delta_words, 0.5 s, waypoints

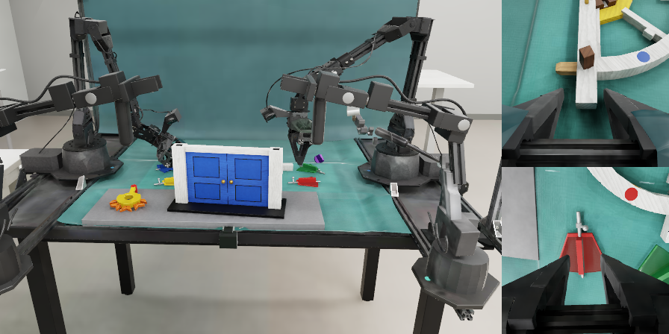R 139 409 1107, -4 99 -10, -7 10 99, 27. L -181 464 1209, 82 57 -1, -1 0 -100, 37. Camera 477, 0 36 93, 100 0 0

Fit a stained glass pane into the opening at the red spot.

R right 25 down 2 near 10 tipaway 6 ccw 1 tipright 2 open 1 L right 4 up 1 near 2 cw 1 tipright 1 open 1
